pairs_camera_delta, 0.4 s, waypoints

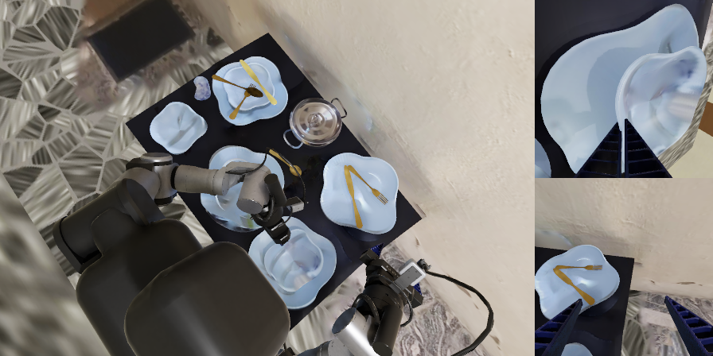R 338 209 855, 54 -44 72, 73 67 -13, 103. L 45 204 1046, 32 62 72, 51 53 -68, 6. Camera 1098, 0 -25 -97

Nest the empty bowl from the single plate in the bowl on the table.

L: position x=+1 y=-8 z=-28 rotation rx=-2.3 ry=+1.4 rz=-0.3 grip=-6
